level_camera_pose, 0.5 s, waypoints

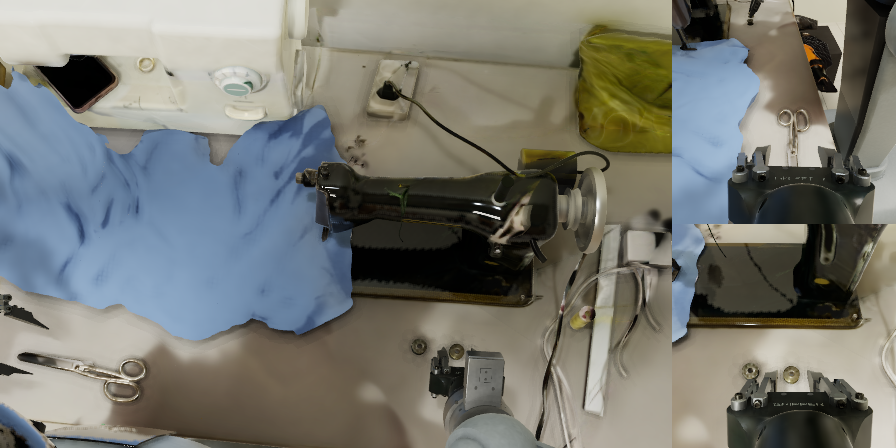R 166 1174 218, 3 84 54, 100 0 -6, 36. L -386 1104 208, 69 71 -17, -23 0 -97, 59. Camera 1190, 0 95 32, 100 0 0
R541793304503584554600500494036 L404776302569571483477500403059

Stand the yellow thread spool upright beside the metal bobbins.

R568771306486584552597500526037 L404776302569571483477500403060
